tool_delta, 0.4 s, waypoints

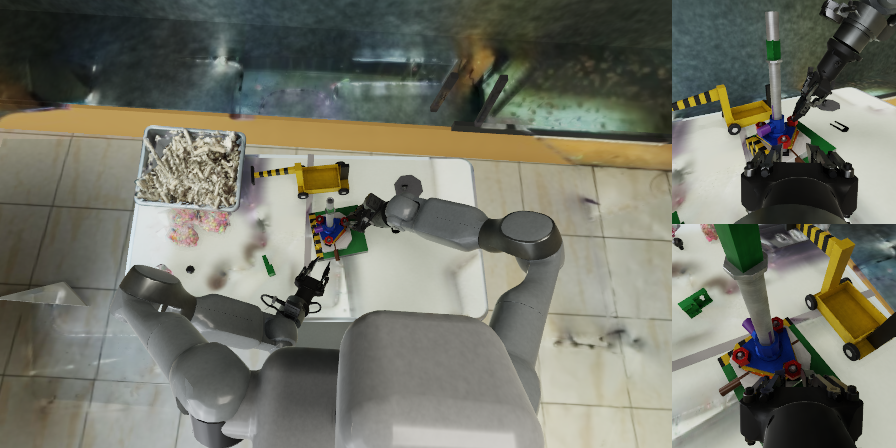R 54 1293 440, -47 86 19, 38 0 92, 25. L -21 1244 292, 38 43 82, 91 0 -42, 37. Camera 1388, 1 95 31, 100 -1 0

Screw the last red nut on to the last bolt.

R500503501516500472475 L500500500500500500501
